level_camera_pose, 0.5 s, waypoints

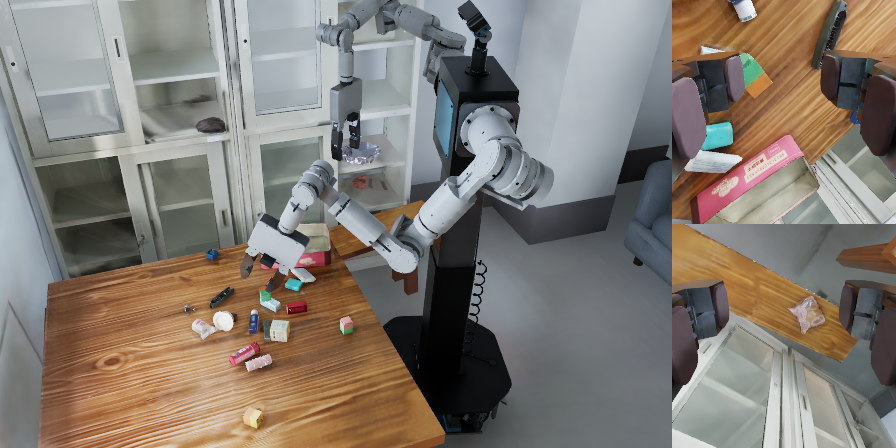R 39 1136 2166, 0 100 1, -62 1 -79, 101. L -246 1243 1508, -36 89 29, -86 -44 27, 74. Base. Camera 1367, 0 56 83, 100 0 0
R510784792500600501438501421101 L439811627464589529414456527074 B500500500

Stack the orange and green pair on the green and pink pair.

L445814625486590542401490488074
